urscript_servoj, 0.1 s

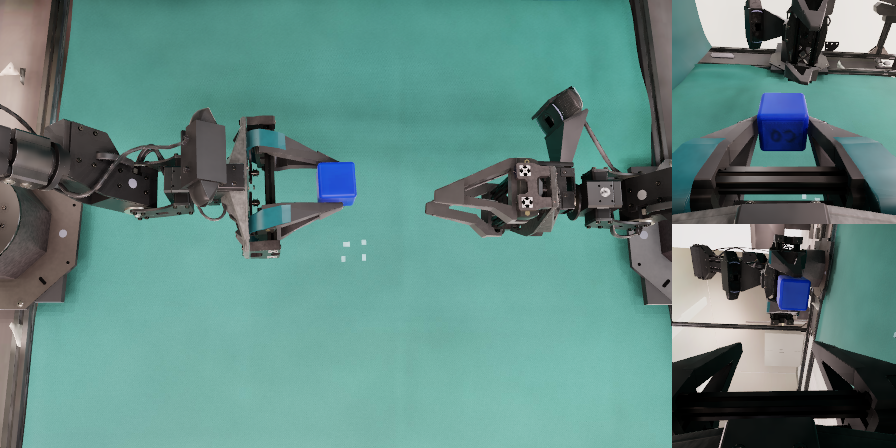R joints -2 -6 68 -2 -62 88, -2 -91 185, 0 100 -1, 7 -1 -100, 62. L joints 2 2 55 -1 -51 0, 24 26 166, 6 -99 -11, -100 -7 2, 40. Camera -164 14 792, 22 1 -97, 1 -100 -1
servoj([-0.0386, -0.0997, 1.1955, -0.0293, -1.0855, 1.5276]) # right
rq_move(2) # right
servoj([0.0391, 0.0368, 0.9547, -0.0233, -0.8876, 0.0014]) # left
rq_move(93) # left

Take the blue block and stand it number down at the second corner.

servoj([-0.0450, -0.0194, 1.1240, -0.0428, -1.1157, 1.6105]) # right
servoj([-0.0069, 0.0959, 0.8999, -0.0263, -0.9910, 0.0076]) # left
rq_move(255) # left
